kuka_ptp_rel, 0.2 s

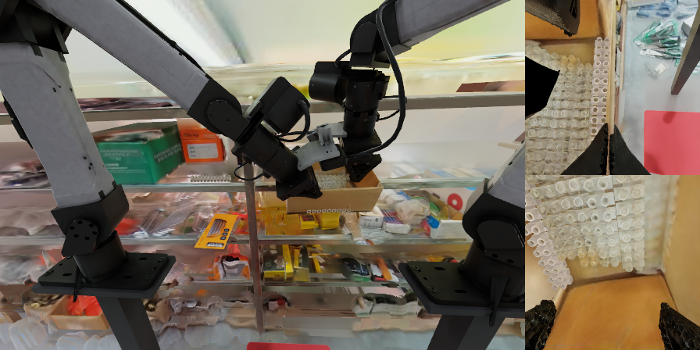R joints 47 77 60 -65 18 -38, 204 -166 440, 32 -12 -94, 94 -10 33, 81. L joints -74 87 46 -3 -6 22, 129 -71 407, 30 -65 -70, -94 -7 -33, 3. Camera -245 1 598, 93 9 -37, 8 -100 -4

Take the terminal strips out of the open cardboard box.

R: PTP_REL {A1 0.62, A2 0.07, A3 -1.28, A4 1.71, A5 1.74, A6 -0.59}
R: GRIP(82.3)
L: GRIP(0.0)
